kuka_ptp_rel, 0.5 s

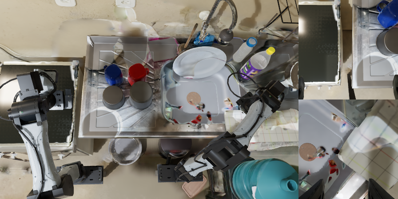R joints -46 103 93 -67 -2 8, 272 -506 161, 20 -14 -97, -80 -59 -8, 49. L joints 13 77 97 -83 7 10, 279 270 303, 47 -2 -88, 0 -100 2, 98. Camera 0 -4 1148, 30 -7 -95, -2 -100 7

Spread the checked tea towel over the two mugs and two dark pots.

R: PTP_REL {A1 -3.70, A2 12.80, A3 10.36, A4 -1.59, A5 1.88, A6 8.53}
R: GRIP(43.7)
